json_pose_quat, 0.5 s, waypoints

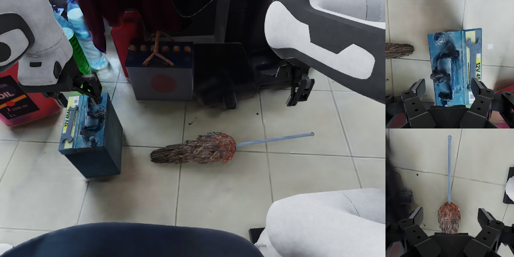R 331 -401 321, -1 0 -100, -100 -3 1, 85. L 352 123 293, 0 0 -100, 3 100 0, 70. Camera -74 -137 812, 53 -4 -85, -7 -100 0
{"right": {"position": [0.331, -0.401, 0.321], "rotation": [0.005, 0.717, -0.698, -0.004], "gripper": 0.085}, "left": {"position": [0.352, 0.123, 0.293], "rotation": [0.002, 0.013, 1.000, 0.000], "gripper": 0.070}}

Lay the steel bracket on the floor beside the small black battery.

{"left": {"position": [0.360, 0.119, 0.235], "rotation": [0.002, 0.022, 1.000, 0.001]}}
